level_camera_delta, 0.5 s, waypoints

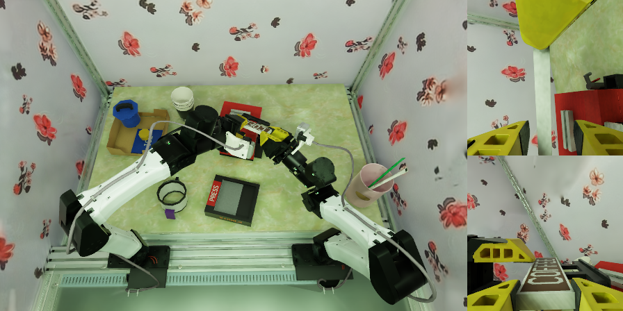R 92 658 447, -67 -27 69, 54 46 71, 35. L 22 662 464, 70 43 57, -15 87 -46, 34. Camera 985, -1 87 49, 100 1 0

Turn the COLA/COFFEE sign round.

R500500500500500500489 L512505510501500499501
